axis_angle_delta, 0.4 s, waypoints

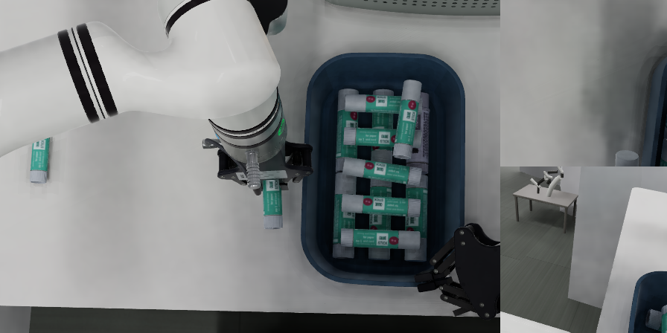R 175 -82 64, -15 81 -57, 95 28 14, 3. L 272 73 96, -13 -2 -99, 5 -100 1, 18. Camera 140 -2 903, 18 12 -98, 2 -99 -12

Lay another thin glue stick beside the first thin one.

right position: 0.0 0.0 0.0; rotation: -0.97 0.22 0.05 0.1; gripper: 0.0
left position: 3.4 14.5 -3.7; rotation: 0.20 0.14 -0.97 2.1; gripper: 0.0
